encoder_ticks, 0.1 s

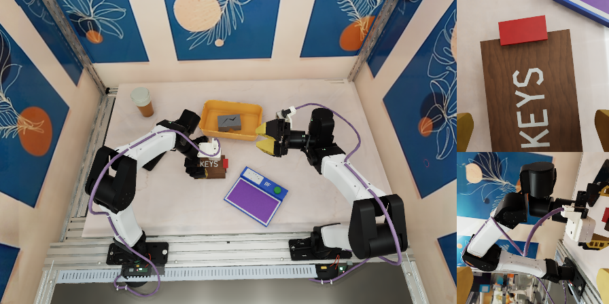R joints 9 73 44 14 -73 66, 281 -107 266, 14 99 -8, 13 -9 -99, 92. L joints -27 103 73 -45 22 66, 307 78 77, 2 -44 -90, -99 9 -6, 93. Camera -172 -12 961, 51 0 -86, -2 -100 -2
2150,2882,2545,2210,1216,2804,92,1737,3220,2875,1532,2301,2797,93

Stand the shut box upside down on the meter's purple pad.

2149,2882,2533,2167,1256,2801,93,1737,3220,2880,1527,2305,2798,93
